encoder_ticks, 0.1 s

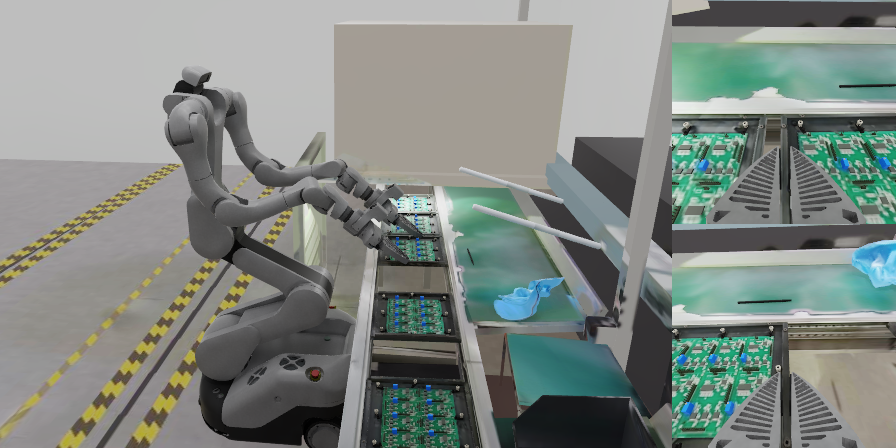R joints -73 3 -13 -98 14 -56 -22, 440 -111 11, 79 1 -61, 1 -100 0, 10. L joints 65 -5 8 -85 -7 53 14, 491 139 6, 79 0 -62, 0 -100 0, 10. Base. Camera 414 -1968 809, -10 93 -34, 99 11 0
1215,2080,1896,928,2210,1409,1795,10,2785,1997,2141,1078,1964,2648,2207,10,0,0,2048

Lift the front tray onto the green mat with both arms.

1219,2083,1899,912,2211,1390,1791,0,2782,1994,2140,1061,1963,2668,2210,0,0,0,2048
